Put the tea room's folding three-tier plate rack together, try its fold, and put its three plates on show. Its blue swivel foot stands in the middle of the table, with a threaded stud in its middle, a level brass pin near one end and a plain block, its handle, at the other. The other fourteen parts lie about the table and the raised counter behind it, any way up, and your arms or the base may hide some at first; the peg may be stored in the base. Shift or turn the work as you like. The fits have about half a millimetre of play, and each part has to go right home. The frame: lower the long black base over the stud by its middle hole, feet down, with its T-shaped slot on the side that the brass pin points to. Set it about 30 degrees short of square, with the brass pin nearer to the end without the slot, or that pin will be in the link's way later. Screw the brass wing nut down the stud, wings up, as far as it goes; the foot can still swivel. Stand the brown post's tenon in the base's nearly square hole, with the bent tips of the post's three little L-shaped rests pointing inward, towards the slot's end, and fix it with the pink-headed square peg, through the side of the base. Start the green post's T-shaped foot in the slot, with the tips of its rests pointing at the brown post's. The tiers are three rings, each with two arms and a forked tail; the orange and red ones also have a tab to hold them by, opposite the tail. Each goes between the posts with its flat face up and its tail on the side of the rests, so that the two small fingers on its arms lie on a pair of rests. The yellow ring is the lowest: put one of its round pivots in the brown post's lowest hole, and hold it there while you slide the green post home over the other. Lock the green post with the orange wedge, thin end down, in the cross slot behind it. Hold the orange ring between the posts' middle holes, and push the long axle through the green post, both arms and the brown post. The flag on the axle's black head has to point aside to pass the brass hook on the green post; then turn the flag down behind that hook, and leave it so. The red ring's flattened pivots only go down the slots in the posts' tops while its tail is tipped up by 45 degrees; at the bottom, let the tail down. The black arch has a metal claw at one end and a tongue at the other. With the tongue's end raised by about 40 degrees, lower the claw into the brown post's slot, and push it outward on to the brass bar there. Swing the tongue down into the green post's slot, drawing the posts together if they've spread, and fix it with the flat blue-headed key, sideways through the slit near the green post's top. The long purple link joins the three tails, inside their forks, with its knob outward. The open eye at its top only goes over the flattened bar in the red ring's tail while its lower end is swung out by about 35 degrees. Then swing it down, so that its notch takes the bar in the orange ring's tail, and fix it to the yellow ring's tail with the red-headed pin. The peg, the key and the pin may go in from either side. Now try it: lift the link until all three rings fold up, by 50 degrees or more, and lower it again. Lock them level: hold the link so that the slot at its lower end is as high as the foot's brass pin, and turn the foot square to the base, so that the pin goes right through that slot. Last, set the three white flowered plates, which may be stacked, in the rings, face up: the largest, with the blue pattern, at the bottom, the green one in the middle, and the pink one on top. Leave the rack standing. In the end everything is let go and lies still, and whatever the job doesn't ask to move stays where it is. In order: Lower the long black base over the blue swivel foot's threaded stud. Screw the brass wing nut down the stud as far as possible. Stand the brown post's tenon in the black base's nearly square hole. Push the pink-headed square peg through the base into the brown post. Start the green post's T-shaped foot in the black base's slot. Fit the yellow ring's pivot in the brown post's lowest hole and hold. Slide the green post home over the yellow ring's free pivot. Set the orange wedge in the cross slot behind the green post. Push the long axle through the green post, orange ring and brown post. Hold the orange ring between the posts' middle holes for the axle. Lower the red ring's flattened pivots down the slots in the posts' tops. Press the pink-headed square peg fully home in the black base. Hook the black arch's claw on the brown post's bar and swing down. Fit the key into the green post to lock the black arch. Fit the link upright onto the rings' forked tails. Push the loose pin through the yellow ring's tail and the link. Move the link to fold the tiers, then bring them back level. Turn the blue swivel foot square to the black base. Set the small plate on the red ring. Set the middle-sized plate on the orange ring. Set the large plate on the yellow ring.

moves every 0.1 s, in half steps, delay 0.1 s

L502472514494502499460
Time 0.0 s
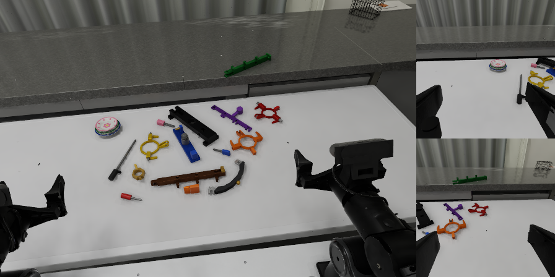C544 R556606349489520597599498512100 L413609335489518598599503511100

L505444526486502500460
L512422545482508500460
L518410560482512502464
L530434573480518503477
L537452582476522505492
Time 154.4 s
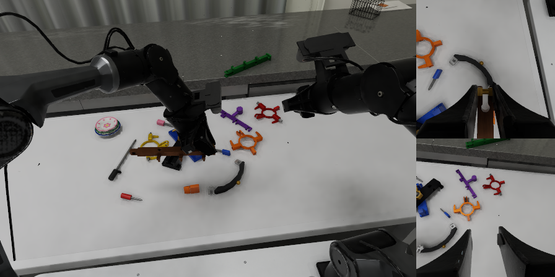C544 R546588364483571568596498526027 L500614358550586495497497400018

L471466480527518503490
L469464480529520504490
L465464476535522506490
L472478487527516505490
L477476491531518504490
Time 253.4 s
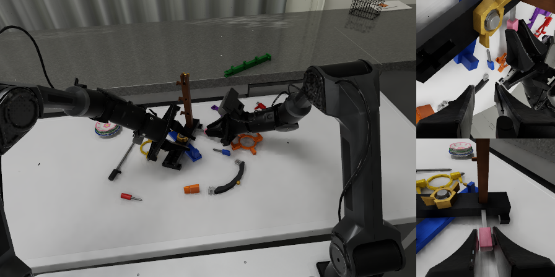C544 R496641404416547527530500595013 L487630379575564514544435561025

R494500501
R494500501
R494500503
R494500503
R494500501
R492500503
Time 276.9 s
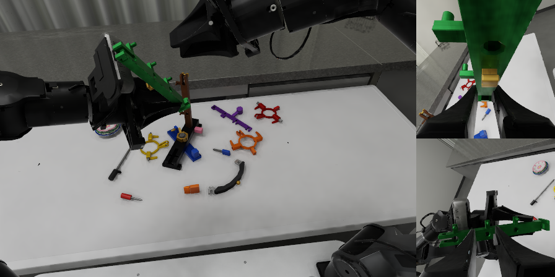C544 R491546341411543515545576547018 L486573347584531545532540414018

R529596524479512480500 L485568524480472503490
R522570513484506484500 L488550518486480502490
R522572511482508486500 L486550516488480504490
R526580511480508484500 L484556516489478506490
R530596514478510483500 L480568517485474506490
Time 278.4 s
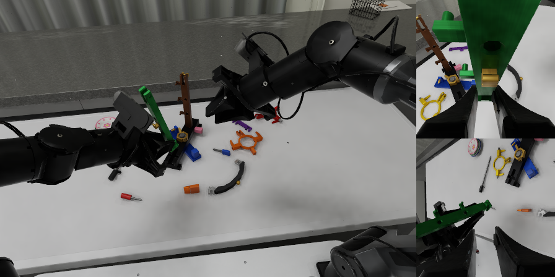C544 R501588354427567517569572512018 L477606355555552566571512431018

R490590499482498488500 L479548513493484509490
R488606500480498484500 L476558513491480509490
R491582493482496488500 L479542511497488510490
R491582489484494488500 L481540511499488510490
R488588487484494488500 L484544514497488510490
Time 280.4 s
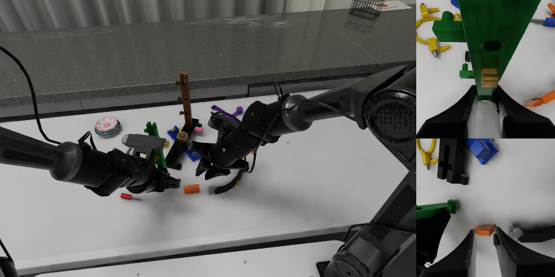C544 R494635358447584510584554501018 L470640361522575562596494473018

R510516464491488493500 L498480534515508510490
R510516464489488493500 L500482532513510510490
R508514469489490495500 L500482528513510508490
R505510477494492497500 L499482522513510508490
R504506487 L498484516513510508490
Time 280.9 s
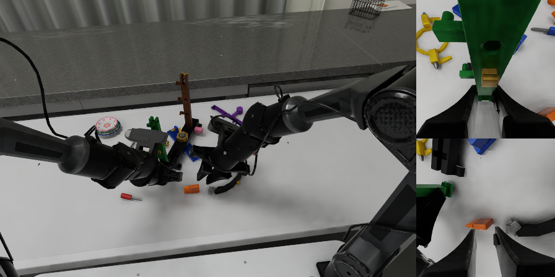C544 R495636354448585505585552502018 L470640366521574563596495474018

R501502496 L498482512513510508490
L498480512513510506490
L498480512513510506490
L498480512513510508490
L495482511511508507490
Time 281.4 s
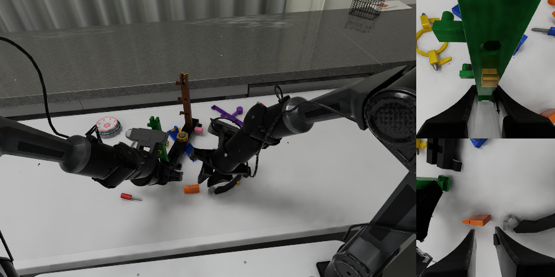C544 R495637354448585504586552503018 L470640366522574564596496472018

L495484509511506505490
L497488506509504505490
L495494505
L494500501
L496500499
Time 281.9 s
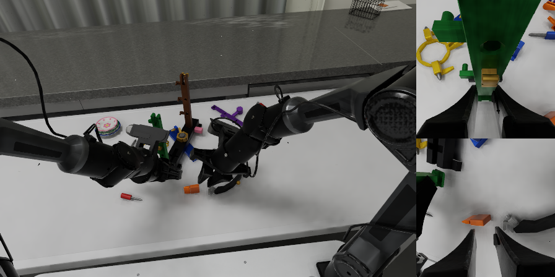C544 R495637354448585504586552503018 L470638368522571567595500469018

hold
hold
hold
hold
hold
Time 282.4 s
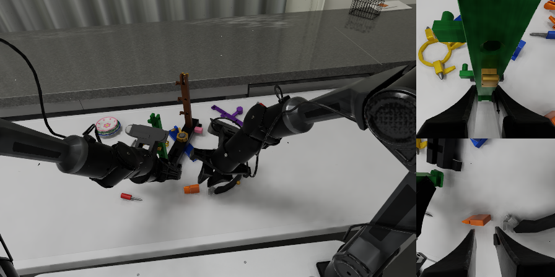C544 R495637354448585504586552503018 L470638368522571567595500469018

L502500500
L506500499
L506498501
L508498501
L510498503
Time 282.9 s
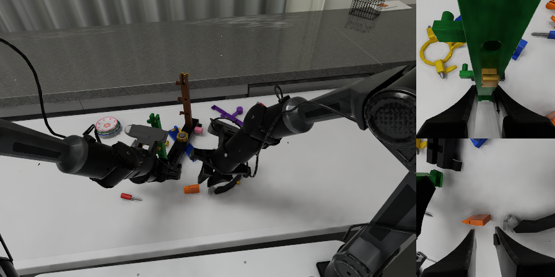C544 R495637354448585504586552503018 L469638368521572567595500470018

L512498502
L512496502
L512496502
L510498503
L510498503
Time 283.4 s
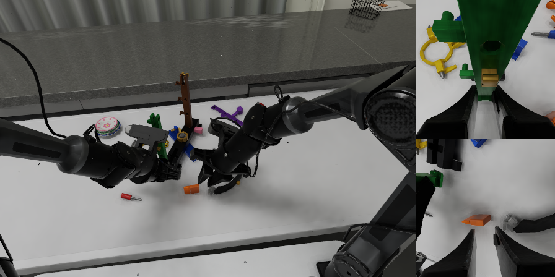C544 R495637354448585504586552503018 L469638368521572567595501470018

L508500503
L506500501
L504502499
hold
hold
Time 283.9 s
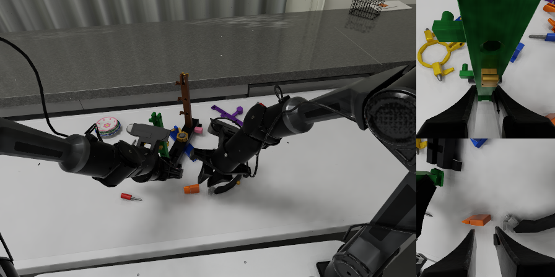C544 R495637354448585504586552503018 L471638368521571567595500470018

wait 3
L501500504
L501500506
L501500508
L499500506
L499500506
L499500506
L499500506
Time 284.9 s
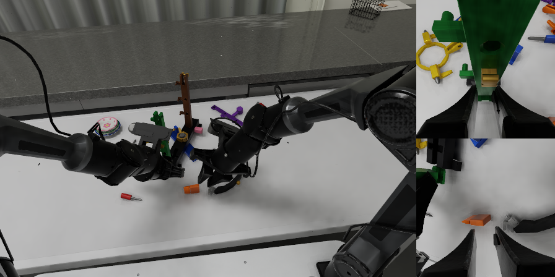C544 R495637354448585504586552503018 L471638369521571567595500470018

L499502504
L501502506
L501502508
L501500510
L503500510
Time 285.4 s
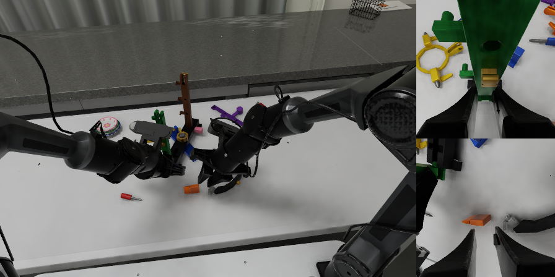C544 R495637354448585504586552503018 L472638371521571567595500470018

L501500506
hold
hold
hold
L501500504
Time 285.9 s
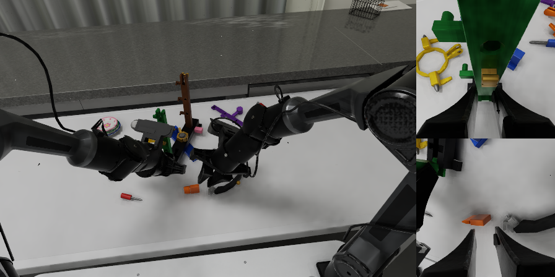C544 R495637354448585504586552503018 L472638372521571567595501469018

L503500510
L506500515
L506500515
L503500510
hold
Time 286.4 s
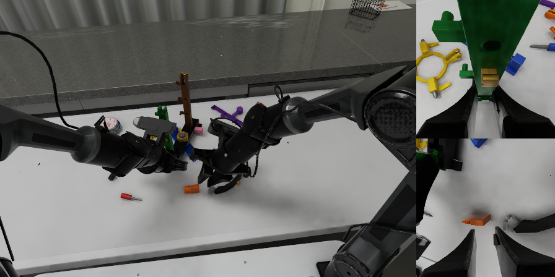C544 R495637354448585504586552503018 L473638374521571567595501469018

hold
hold
hold
L500500498498500498514
L500500498498500498512
L500500498498500498509
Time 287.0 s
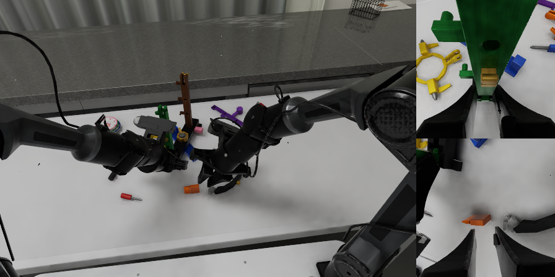C544 R495637354448585504586552503018 L473638375522571567595500469024

hold
hold
hold
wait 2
L497488490
L495478480
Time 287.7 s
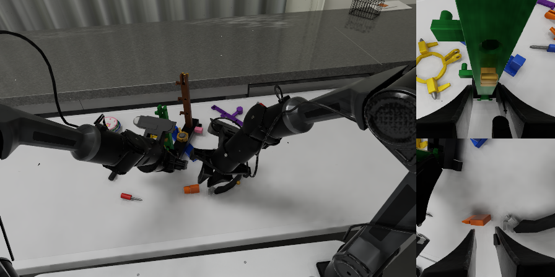C544 R495637354448585504586552503018 L473637374522572566595499469029

L488470467500504500500
L482468454496508501500
L479482464492524499500
L479496480490538497500
L474508489487546496500
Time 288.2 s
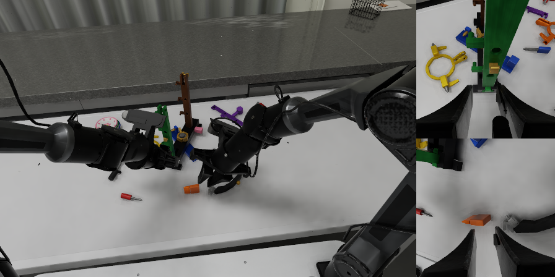C544 R495637354448585504586552503018 L469629371526571566594498465029

L476512483487550494500
R519476504510498497500 L480512472487548492500
R538454509517494494500 L486512468487544492500
R548440512523494491500 L492510467487538492500
R559436517527496490500 L496506468487538490500
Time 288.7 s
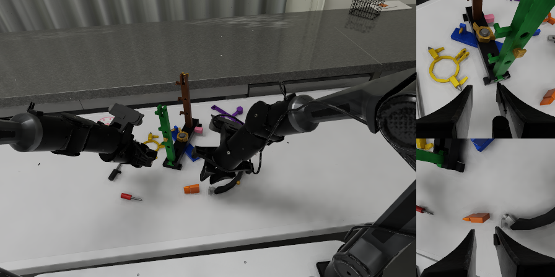C544 R497633354450586506586549509018 L461629370544573552580494441029

R564434524531498490500 L498502472489538489500
R560438527529500490500 L503500477488536487500
R562442528531502488500 L506498487488536487500
R565442532531504488500 L509498493488536487500
R561444534531506490500 L512498496490534487500
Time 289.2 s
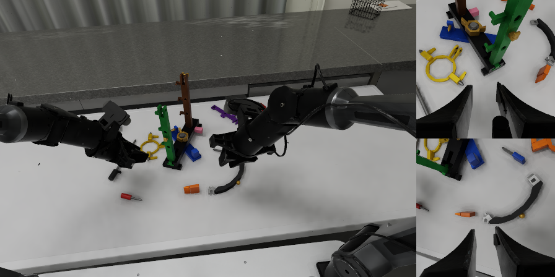C544 R509621356456588520589540521018 L457628369556573539565491424029

R563442534533508490500 L515498504492536487500
R565440534533508490500 L518498514493536489500
R563444534533508490500 L520496516493534489500
R565442534533508490500 L527498525494534489500
R567438534535508487500 L533502534496536488500
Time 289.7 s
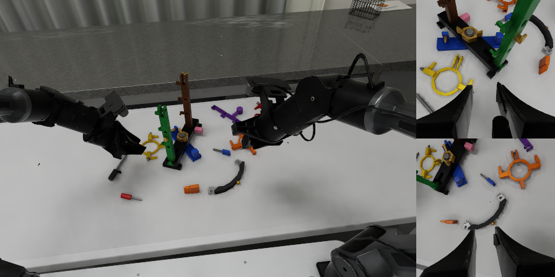C544 R523609360465586538593527526018 L456627376563573526544493411029

R563440532533506488500 L535502534496532488500
R564440528534506485500 L537508536499532490500
R564440526534506483500 L537510536499532490500
R560444525532506486500 L538512531499530490500
R544456525525506489500 L536506513494522489500
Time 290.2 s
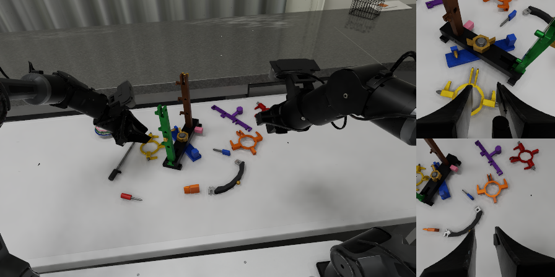C544 R534600361473581551595514528018 L457630388565574518527499404029

R535462524523506491500 L534508502494520489500
R533464522521506491500 L536510497494518487500
R533464522521504491500 L534512498494518487500
R529466522519504491500 L534508496494516487500
R523470523517504494500 L533502492494514487500
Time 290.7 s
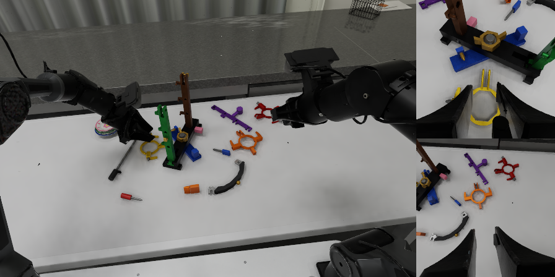C544 R541594361479578559596505528018 L458636394566574512516501401029

R519472524518504496500 L533498490494512487500
R519472524518504496500 L533496488492512487500
R519472524517504494500 L535496487492512487500
R519472524517504494500 L533496488492510487500
R517474524516504496500 L532492484492510487500
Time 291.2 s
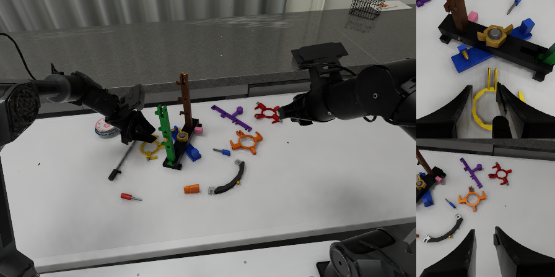C544 R544592361481576562596501527018 L459639396566575510512502401029

R511478525514504498500 L532486482492508487500
R507482523512504498500 L532482480492506487500
R505484524510504501500 L531482478492506485500
R503482524510504501500 L529482478492504485500
R503482524510502501500 L529482478492504485500
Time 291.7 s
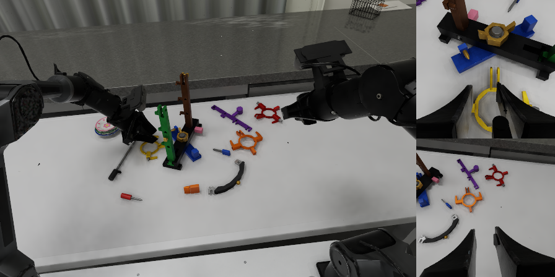C544 R545591361483575563596499527018 L459640397566575508510502401029

R503486522510502501500 L526484481492504487500
R500490518508502501500 L520488485495502491500
R500494512 L511492491497500494500
R501498506 L503496496
L500496498
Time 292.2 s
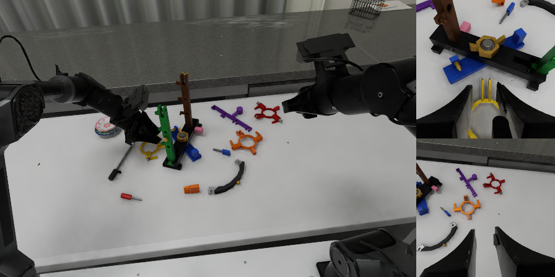C544 R546588363483572568596498526018 L463638394570571505509498400029

L500496500
hold
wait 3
L510512501
L518520502
L523528503
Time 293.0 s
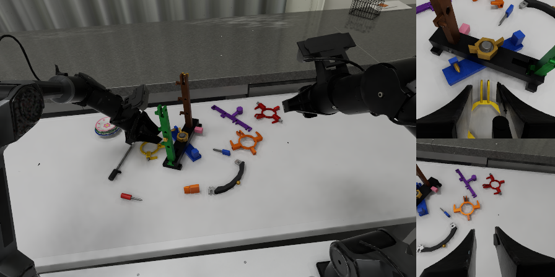C544 R546588363483571568597498526018 L464638394570571505508499400029

L521532505
L515532506
L511528507501498504500
L509526507
L509524507
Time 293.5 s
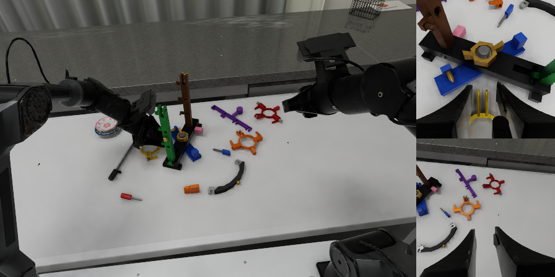C544 R546588363483571568597498526018 L468641394571571504508499400029

L509524507
L509522507
L505518507
L501516506
L499512506
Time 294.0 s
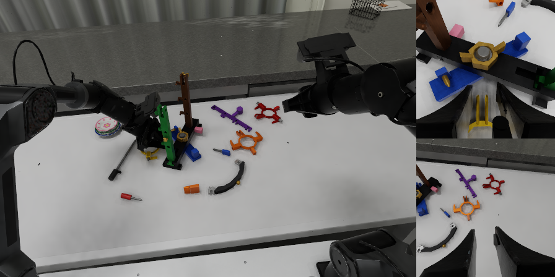C544 R546588363483571568597498526018 L470643394570571504507499400029

L497512506
L497512506
L497512506
L499508504
L499504504
hold
